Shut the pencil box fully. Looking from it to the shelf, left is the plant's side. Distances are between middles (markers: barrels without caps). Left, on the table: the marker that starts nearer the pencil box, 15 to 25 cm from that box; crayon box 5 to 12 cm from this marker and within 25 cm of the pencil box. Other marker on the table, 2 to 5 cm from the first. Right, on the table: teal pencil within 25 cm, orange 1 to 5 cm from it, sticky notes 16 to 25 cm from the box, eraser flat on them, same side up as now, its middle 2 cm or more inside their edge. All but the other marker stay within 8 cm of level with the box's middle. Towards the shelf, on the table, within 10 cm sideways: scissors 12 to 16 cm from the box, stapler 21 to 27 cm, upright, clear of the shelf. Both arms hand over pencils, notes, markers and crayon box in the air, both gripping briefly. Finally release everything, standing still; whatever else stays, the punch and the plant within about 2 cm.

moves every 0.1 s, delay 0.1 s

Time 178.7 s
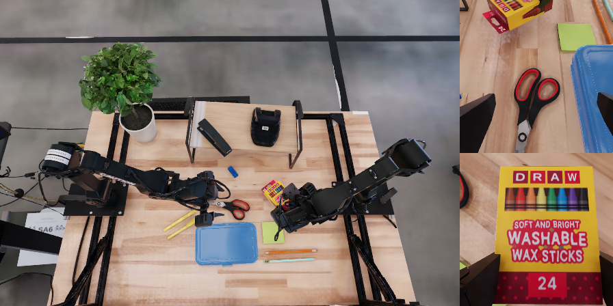C566 R550750314468587539577500563064 L496734308573568502502501400079

R485497496500488500490
R485497497500488500490
R485497497500489501490
R485497496500489500490
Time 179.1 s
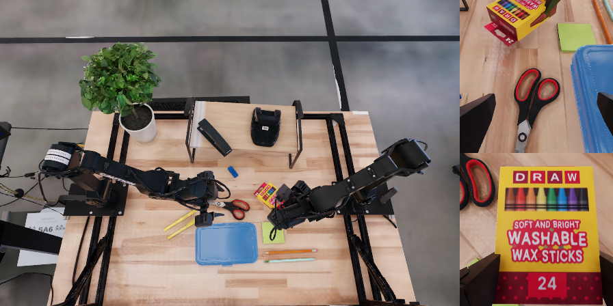C566 R544749312463587533566500575064 L496734308573568502502501400079

R485497497500489500490
R485497497500489500490
R486497497500489500490
R485496497500489501490
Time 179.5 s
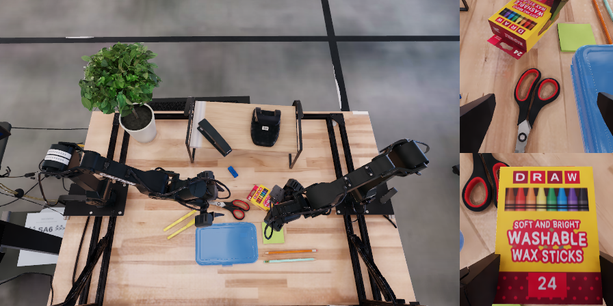C566 R538748311459587527554500584064 L496734308573568502502501400079

R485496497500489501490
R484496497500489501490
R484496497500489500490
R485497498501490500490
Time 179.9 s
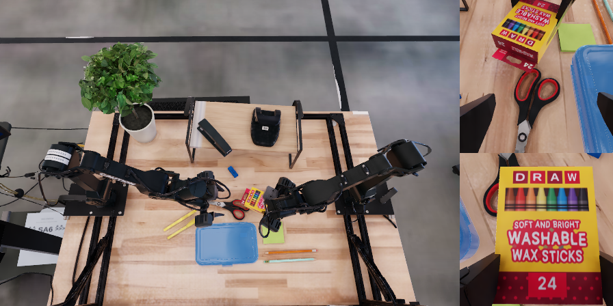C566 R532747310455587520541500591064 L496734308573568502502501400079

R486496498501490501490
R486496498500490501490
R486496498500491500490
R487496498500492500490
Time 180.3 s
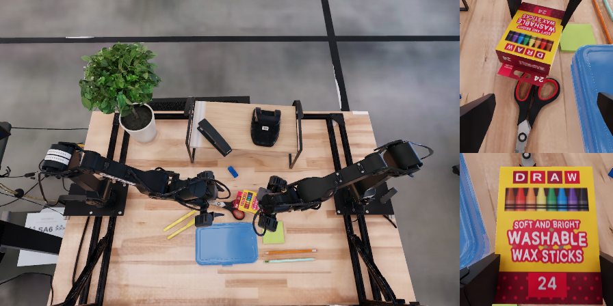C566 R527746309452587514527499596064 L496734308573568502502501400079

R489497498500492501490
R490497498500493501490
R493498499500496500490
R494498499500496500490
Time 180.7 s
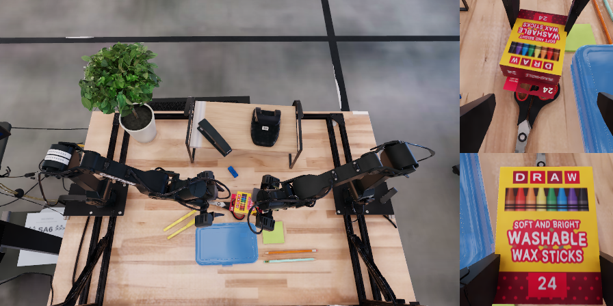C566 R523746308451587510518499598064 L496734308573568502502501400079

R493497499500496500490
R492497499500495501490
R492497499500496501490
R494498499500496500490
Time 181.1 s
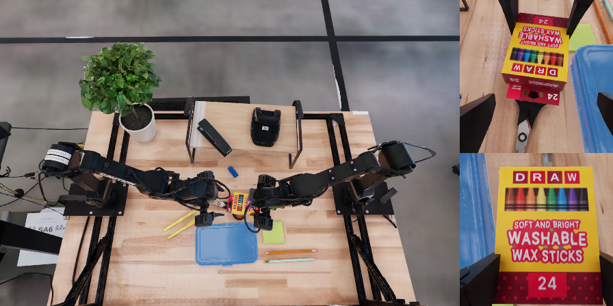C566 R521745308451587507512499599064 L496734308573568502502501400079

R494497499500496501490
R495498500500497500490
R495498499500497500490
R495498499
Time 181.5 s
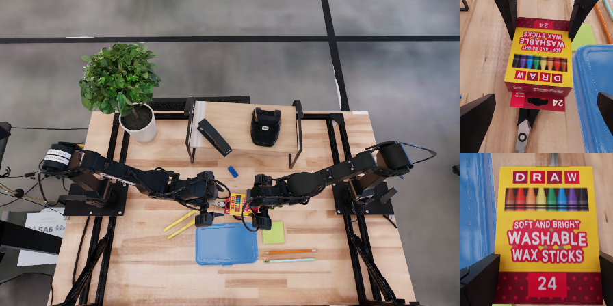C566 R519745307451587505508499600064 L496734308573568502502501400079

R495498499500497501490
R496498500
R496497500500497501490
R495497499
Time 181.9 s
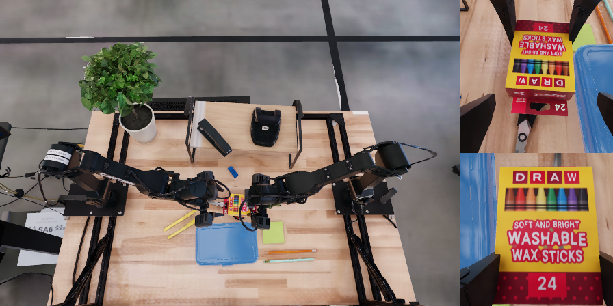C566 R517745307451587503504499600064 L496734308573568502502501400079

R495498500500497500490
R495498499
R496498499500497500490
R496497499
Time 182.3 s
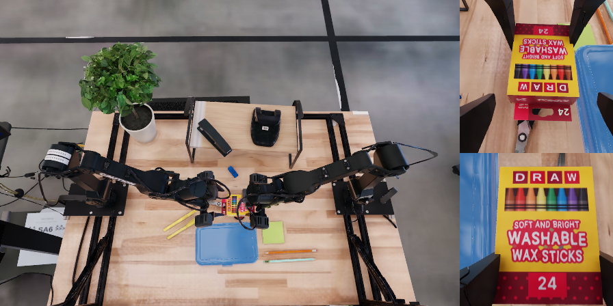C566 R516744307451587501501499600064 L496734308573568502502501400079

R497498499
R498498500
hold
hold
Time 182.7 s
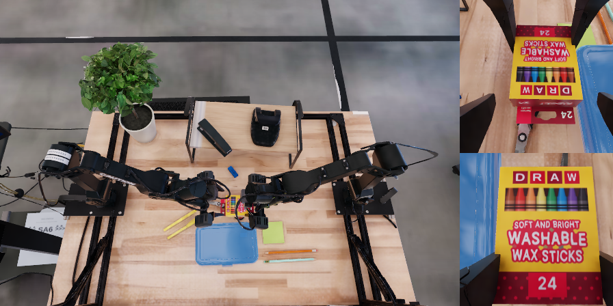C566 R515744307451587501500499600064 L496734308573568502502501400079

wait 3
L502501500
L504502499501501499500
L508505499
L510508500
L511510500
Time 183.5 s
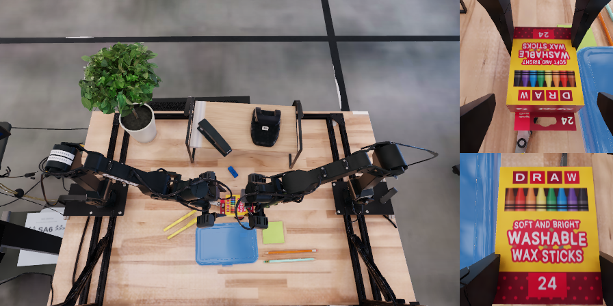C566 R515744307451587501500499600064 L498736308574567502502502400079

L512509500
L512510500
L512508499
L508506500
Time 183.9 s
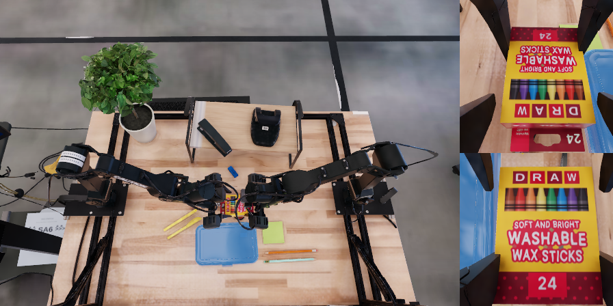C566 R515744307451587501500499600064 L503740308574567503502502400079

L505504500
L504504500
L504503500
L503502499
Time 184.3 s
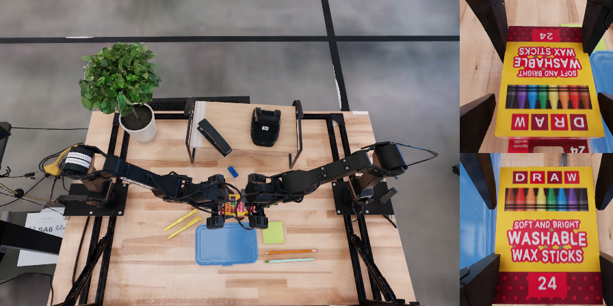C566 R515744307451587501500499600064 L505742308574567503502502400079

hold
hold
L500500500500500500473
L499501500501500500473
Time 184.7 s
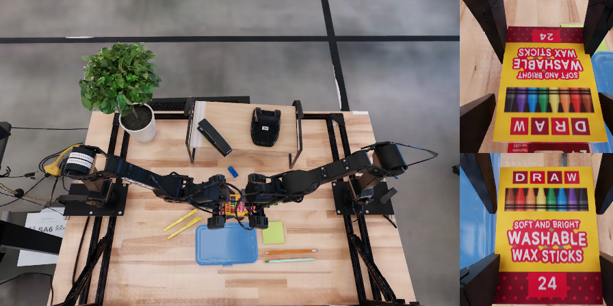C566 R515744307451587501500499600064 L505742308574567502502502400074

L500500500501500500483
L500500500500500500489
L500499500500500500489
L500500500500500500489
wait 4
R500500499500499501517
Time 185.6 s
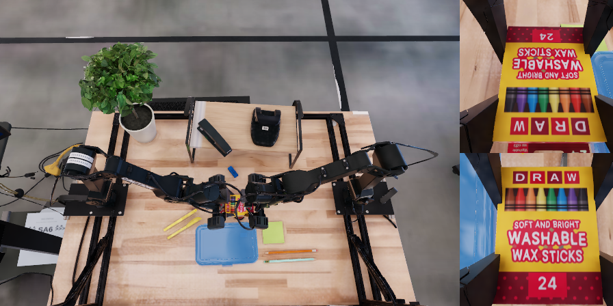C566 R515744307451587501500499600064 L505742308574567503502502400065

R500501500500499500517
R500500500500500500513
hold
hold
